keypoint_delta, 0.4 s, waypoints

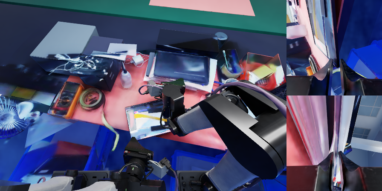R 166 487 336, 18 25 95, 4 -97 24, 10. L -37 541 81, 22 52 82, 4 84 -54, 14. Camera 558, 0 88 47, 100 0 0

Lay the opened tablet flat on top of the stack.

R501500501500491501499511497 L495503495502499496505524483
